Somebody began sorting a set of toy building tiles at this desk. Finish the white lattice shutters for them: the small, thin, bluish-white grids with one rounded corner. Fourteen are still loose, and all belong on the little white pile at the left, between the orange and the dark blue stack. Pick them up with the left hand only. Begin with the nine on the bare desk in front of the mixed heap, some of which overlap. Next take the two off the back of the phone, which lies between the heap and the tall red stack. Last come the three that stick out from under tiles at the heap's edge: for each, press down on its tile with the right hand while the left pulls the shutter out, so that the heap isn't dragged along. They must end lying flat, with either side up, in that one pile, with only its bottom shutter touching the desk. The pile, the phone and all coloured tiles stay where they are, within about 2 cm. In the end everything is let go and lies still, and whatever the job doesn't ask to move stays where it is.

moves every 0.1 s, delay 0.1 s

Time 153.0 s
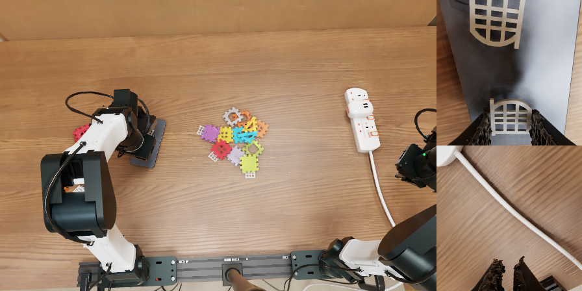C571 R612696295499600499578500437006 L440723318501600501596499473027

L473464494507505500500
L469472489506508500500
L468478485505510500500
L469485480503512500500
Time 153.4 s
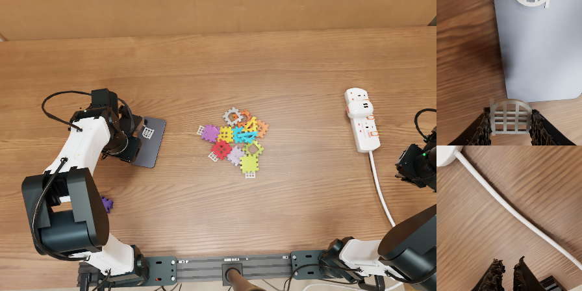C571 R612696295499600499578500437006 L431715314500600503595500470027

L469488478502513500500
L469490478502515500500
L469490478503515500500
L470490478503516500500
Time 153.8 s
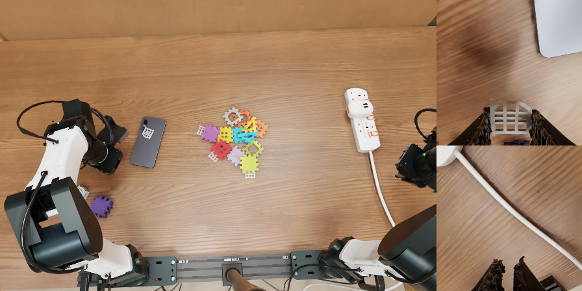C571 R612696295499600499578500437006 L420715306501600501592499460027

L470490478502516500500
L470490478502516500500
L470491478503515501500
L471493479503514501500
